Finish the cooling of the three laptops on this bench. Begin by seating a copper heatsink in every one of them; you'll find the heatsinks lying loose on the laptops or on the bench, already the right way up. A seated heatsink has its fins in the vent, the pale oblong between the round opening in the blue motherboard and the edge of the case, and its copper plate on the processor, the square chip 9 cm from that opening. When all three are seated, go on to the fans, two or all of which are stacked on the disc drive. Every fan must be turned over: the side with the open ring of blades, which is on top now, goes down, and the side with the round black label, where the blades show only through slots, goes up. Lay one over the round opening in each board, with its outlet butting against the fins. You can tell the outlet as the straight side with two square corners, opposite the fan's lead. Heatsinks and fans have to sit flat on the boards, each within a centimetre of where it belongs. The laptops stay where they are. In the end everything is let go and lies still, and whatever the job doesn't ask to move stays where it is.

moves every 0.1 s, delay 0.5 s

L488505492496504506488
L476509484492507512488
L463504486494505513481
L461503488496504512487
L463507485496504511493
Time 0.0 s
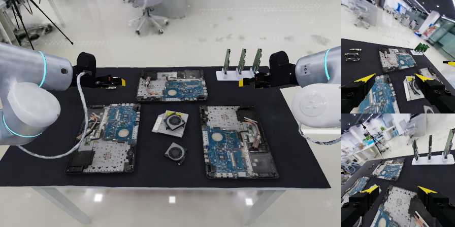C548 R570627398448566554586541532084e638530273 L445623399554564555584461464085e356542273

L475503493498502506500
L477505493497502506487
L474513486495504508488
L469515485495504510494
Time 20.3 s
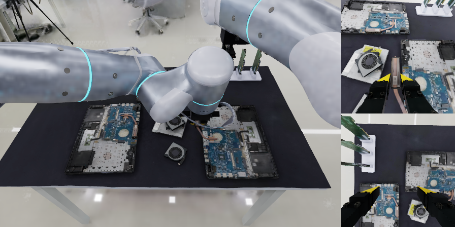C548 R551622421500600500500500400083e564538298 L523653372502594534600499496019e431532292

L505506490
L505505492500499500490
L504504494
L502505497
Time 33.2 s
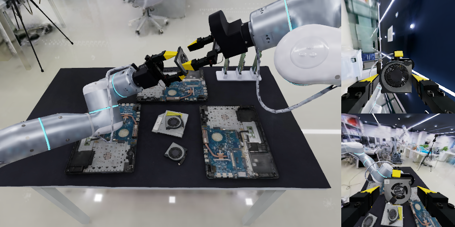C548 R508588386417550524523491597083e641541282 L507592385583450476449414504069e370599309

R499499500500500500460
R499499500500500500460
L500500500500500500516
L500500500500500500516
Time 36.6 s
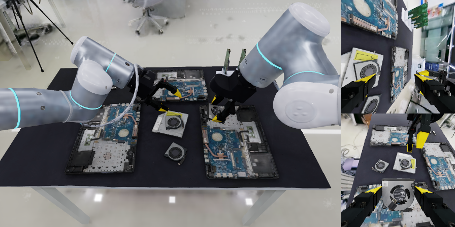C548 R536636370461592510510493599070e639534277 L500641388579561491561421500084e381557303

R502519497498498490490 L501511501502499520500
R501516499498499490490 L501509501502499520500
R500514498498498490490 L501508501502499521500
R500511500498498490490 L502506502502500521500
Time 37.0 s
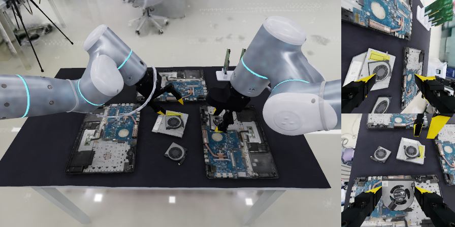C548 R539648367477597506507496600070e633534282 L499649388556582494583444502084e395548302

R500509500498498489490 L503505503502500520500
R498507501499498493490 L503503503503499520500
R497507501500499497490 L502502502503499519500
R500506500 L503500502502500512500
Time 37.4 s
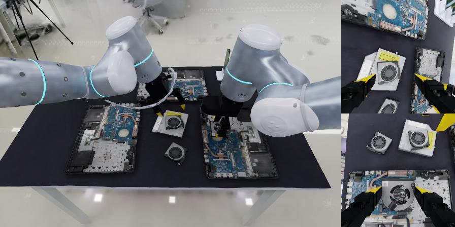C548 R540655366491600502504498600070e626533286 L498653388531595497595469505084e411541300

R501505500 L503502502501501505500
R500503500 L498506502
R500504500 L497508500
R501504500 L498508500
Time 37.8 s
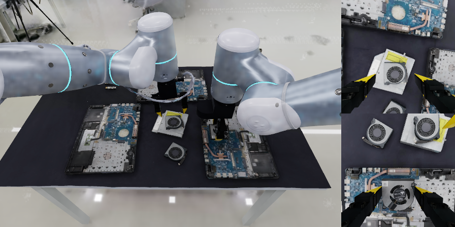C548 R540658366501600500503500600070e620533289 L498655388505600499600495507084e426538298

R501504499 L498506500
R501503499 L498505500
R501503499 L498503500
R502503499 L498502500
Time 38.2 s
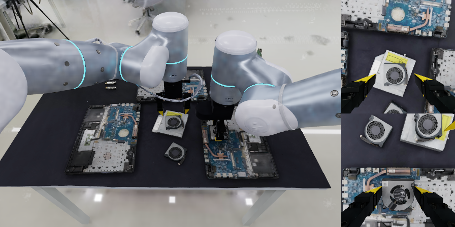C548 R540659366501600500503500600070e619533289 L499656389501600500600499506084e432538298

R502503499 L499502500
R501502499 L499502500
L499501500
hold
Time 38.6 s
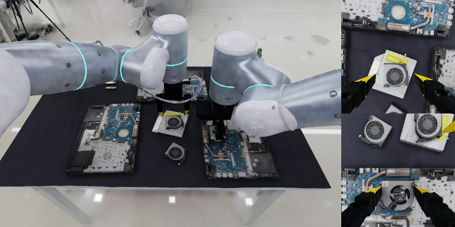C548 R540659366501600500503500600070e619533290 L499657389501600500600499506084e432539298

hold
hold
R502508500 L501510499
R503516501 L502520499
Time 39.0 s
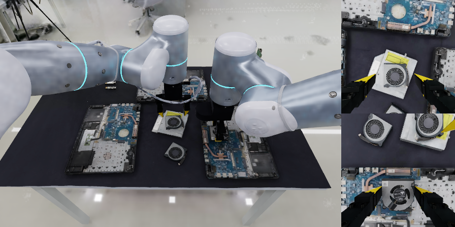C548 R540660366501600500503500600070e619533290 L499657389500600500600500506084e432539298

R504519499 L501525497
R502516498 L500524496
R498508499 L500516497
R494503500 L501510498
R495501501500500499515 L501504499500500500460
R497499501501500500515 L501502499500500500460
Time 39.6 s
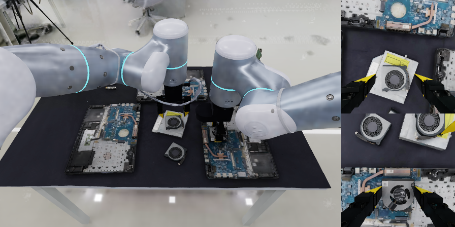C548 R541664367501600500503500600070e618534291 L499662389500600501600500506084e432541300

R498498501501500500512 L501500499500500500460
L501500499500500500460
L501500499500500500460
L501500499500500500460
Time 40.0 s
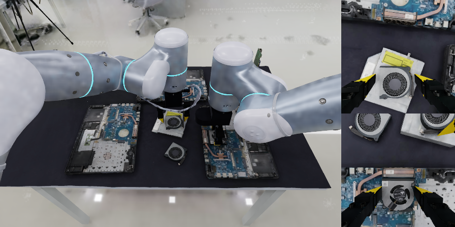C548 R540666366502600500503500600071e617535293 L499667389500600500600500506070e433543301

hold
R501494500 L500496499
R502490500 L500491499
R500478501 L500479500
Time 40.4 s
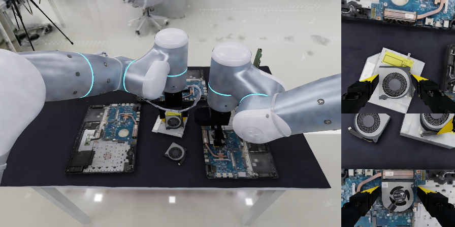C548 R539666366502600500503500600083e617535293 L499667389500600500600500506069e433543301

R498468501 L500469502
R490461513501500510500 L503461508501500491490
R484459523501500518500 L506458513501500483490
R488462528500503520500 L501460513500498480490
R490464528500503521500 L498463512499498479490
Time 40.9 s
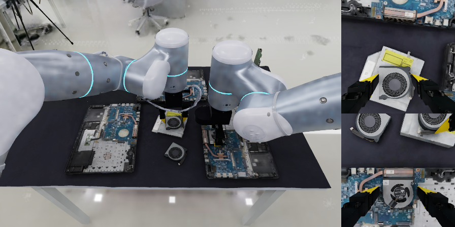C548 R541664365503600499503501600083e618534291 L499665387499600499600501506069e432542300

R489464528500502521500 L499463511499498479490
R490464528500503520500 L500462511499498479490
R489464529500503520500 L501462511499499480490
R488464528500503521500 L501462511499499480490
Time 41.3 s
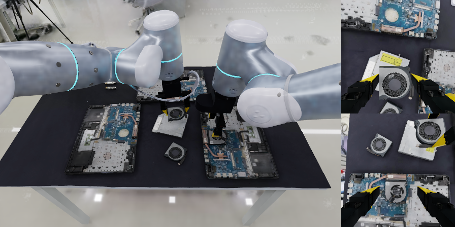C548 R536651369488599499502502600083e623534288 L502652390514599500599486505069e425539299

R489465528500503521500 L501463511500498479490
R490468526499502521500 L501465510499498479490
R490472524499502520500 L500469508498499480490
R491474523499503520500 L500470509499499480490
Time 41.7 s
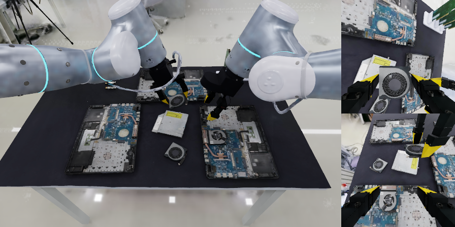C548 R530636380457590498503504600083e631538288 L504636394544590498589456506069e407540299

R492476520499502521500 L500473508499499480490
R493479519499502520500 L500476506499499480490
R495482518498503520500 L500479506499499479490
R494483516498502521500 L500480505499499479490
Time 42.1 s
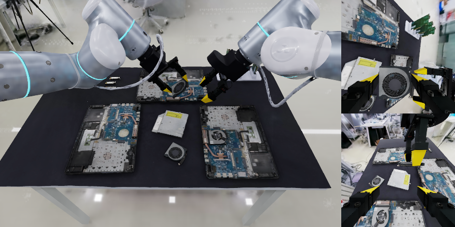C548 R525623389433574499503505600083e637545290 L506622398568573497573432507069e395544300

R496486514498502521500 L500483504498499480490
R498489514498502520500 L500485503498500480490
R498492511498502520500 L500487503499500480490
R498493510498502521500 L500491503498499480490
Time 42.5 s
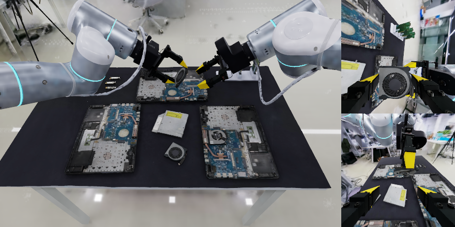C548 R521613395414552500504507600083e642553293 L507612401586551498551414507069e386551302

R499496507498502521500 L501493501498500479490
R501498506497502520500 L501495500498500479490
R502502504497501512500 L500499500498500488490
R502504504499500504500 L500501499498500496490
